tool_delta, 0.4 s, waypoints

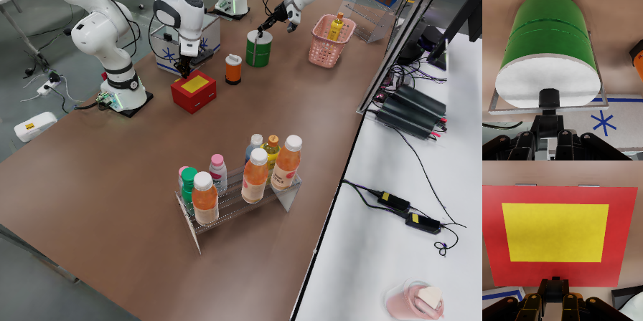R -214 750 1029, -21 96 16, -63 0 -78, 19. L 139 688 1350, -66 71 25, -35 0 -94, 21. Camera 877, 4 81 59, 100 -5 0

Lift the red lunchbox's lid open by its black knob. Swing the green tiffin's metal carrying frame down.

R500502497500500500481 L500500502500501499479
